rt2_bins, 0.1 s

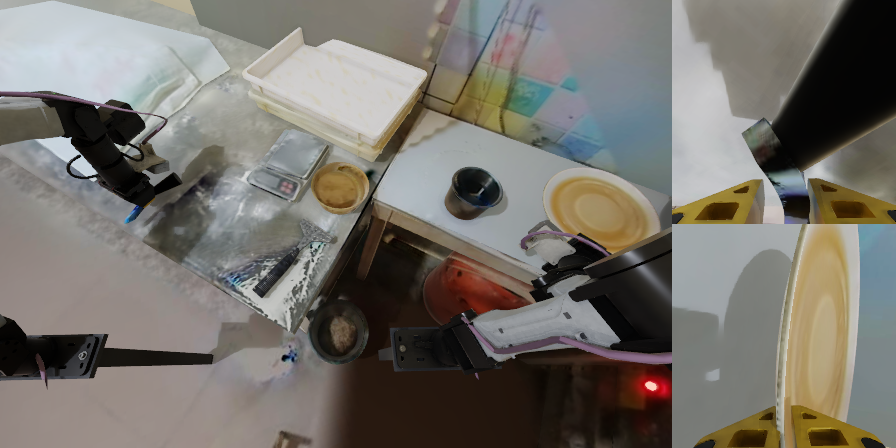R 202 -708 75, 73 -59 -35, 24 -26 93, 3. L 340 290 50, -12 6 -99, -47 -88 0, 20. Camera -21 -177 615, 46 -1 -89, -2 -100 0

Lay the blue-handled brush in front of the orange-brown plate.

0 128 128 128 128 128 128 255 127 127 124 129 129 134 255
